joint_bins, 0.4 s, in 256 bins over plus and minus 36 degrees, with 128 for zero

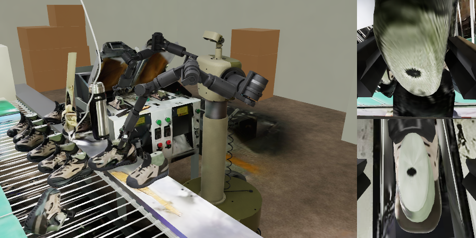R joints 21 43 -29 -79 67 89 110, 471 -711 247, 18 -62 -76, -98 -21 -6, 77. L joints -30 100 64 -61 35 -35 -38, 628 97 182, 47 -10 -88, 8 99 -7, 49. Camera 863 1675 897, -32 -88 -34, -94 34 0

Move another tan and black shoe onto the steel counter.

128 128 128 128 128 128 128 254 104 121 110 87 132 136 154 26
